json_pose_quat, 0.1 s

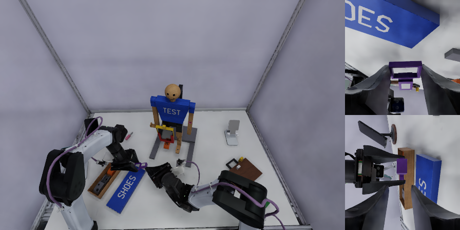R 263 86 98, 80 53 -29, -18 -25 -95, 34. L 300 166 75, -17 -25 -95, 99 -3 -16, 41. Camera -79 -18 836, 69 -1 -72, -2 -100 0
{"right": {"position": [0.263, 0.086, 0.098], "rotation": [0.508, -0.728, 0.339, -0.313], "gripper": 0.034}, "left": {"position": [0.300, 0.166, 0.075], "rotation": [0.029, 0.702, 0.696, -0.147], "gripper": 0.041}}

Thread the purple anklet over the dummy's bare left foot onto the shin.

{"right": {"position": [0.279, 0.098, 0.092], "rotation": [0.507, -0.729, 0.338, -0.313]}, "left": {"rotation": [0.030, 0.702, 0.696, -0.147], "gripper": 0.000}}
